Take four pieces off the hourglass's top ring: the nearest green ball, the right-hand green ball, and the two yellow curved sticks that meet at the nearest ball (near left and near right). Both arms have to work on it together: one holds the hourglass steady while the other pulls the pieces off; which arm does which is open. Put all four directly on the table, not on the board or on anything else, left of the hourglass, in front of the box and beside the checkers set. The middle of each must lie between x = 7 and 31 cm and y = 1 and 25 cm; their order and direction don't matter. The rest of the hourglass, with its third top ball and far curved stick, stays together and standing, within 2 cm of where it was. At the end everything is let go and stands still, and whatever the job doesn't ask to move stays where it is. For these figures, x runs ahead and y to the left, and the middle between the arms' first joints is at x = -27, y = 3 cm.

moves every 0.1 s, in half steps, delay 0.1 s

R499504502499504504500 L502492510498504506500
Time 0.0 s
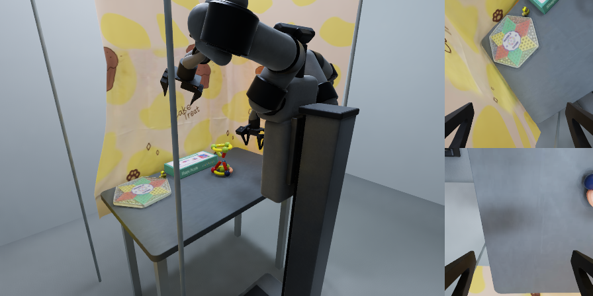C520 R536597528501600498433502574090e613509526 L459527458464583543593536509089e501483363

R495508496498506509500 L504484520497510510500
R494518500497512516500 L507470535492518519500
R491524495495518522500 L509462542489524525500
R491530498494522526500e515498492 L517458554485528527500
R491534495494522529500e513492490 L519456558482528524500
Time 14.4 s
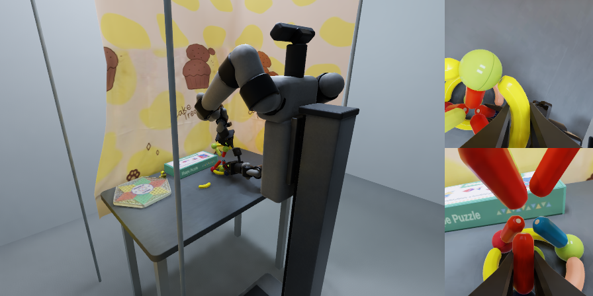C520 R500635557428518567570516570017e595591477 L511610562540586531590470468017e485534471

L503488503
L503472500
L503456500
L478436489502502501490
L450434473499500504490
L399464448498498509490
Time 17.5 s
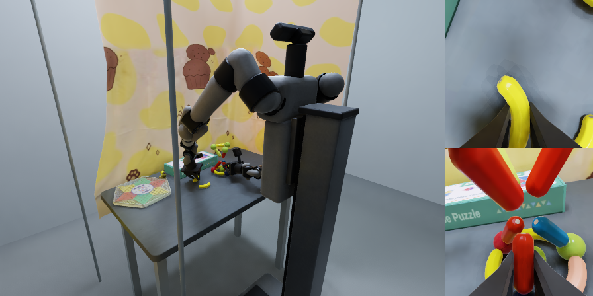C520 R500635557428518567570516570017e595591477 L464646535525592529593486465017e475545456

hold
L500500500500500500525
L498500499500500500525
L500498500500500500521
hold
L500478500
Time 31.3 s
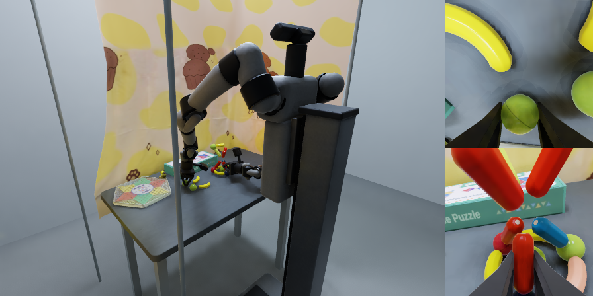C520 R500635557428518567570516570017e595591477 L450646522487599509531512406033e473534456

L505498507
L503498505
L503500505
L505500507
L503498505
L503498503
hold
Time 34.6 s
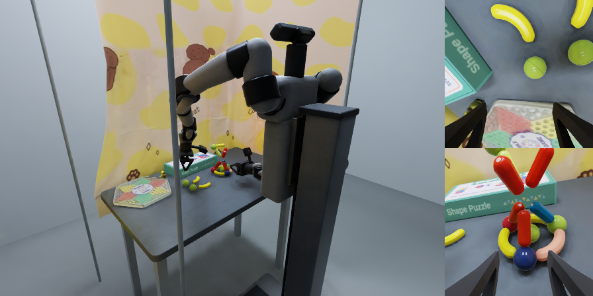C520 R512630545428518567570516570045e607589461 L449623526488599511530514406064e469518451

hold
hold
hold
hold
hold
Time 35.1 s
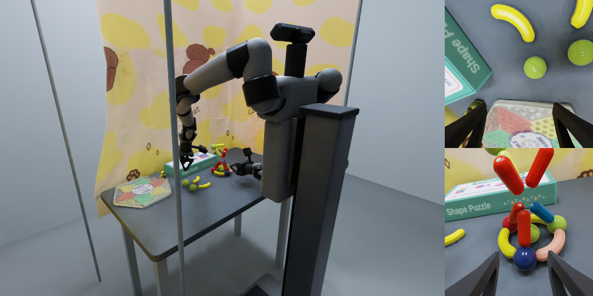C520 R512630545428518567570516570045e607589461 L449623526488599511530514406064e469518451

hold
hold
hold
hold
hold
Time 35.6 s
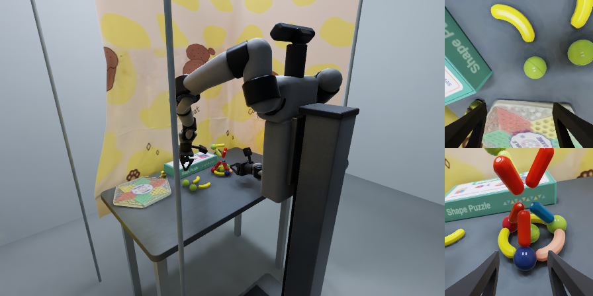C520 R512630545428518567570516570045e607589461 L449623526488599511530514406064e469518451

done
